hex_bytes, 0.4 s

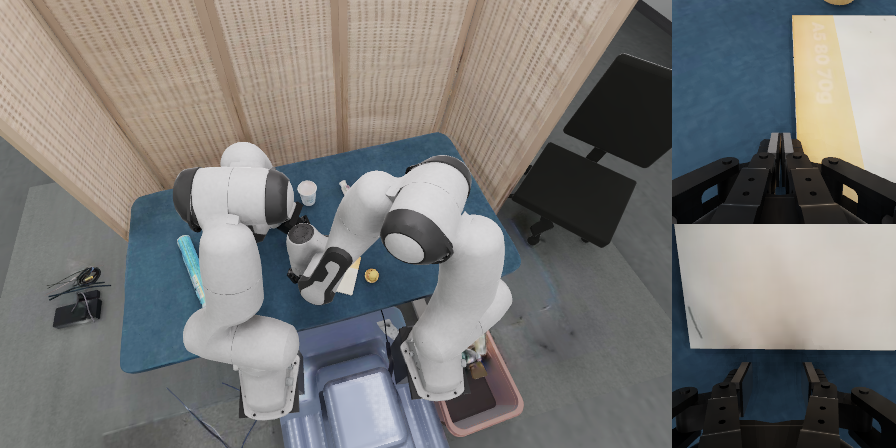R -109 1098 402, -2 100 -8, 97 0 -25, 35. L -101 1096 582, 68 71 -18, -26 0 -97, 2. Camera 1126, -1 86 51, 100 2 0

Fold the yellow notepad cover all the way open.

80E80385D7FC7FF81794E7CF7FC845800800800FAB
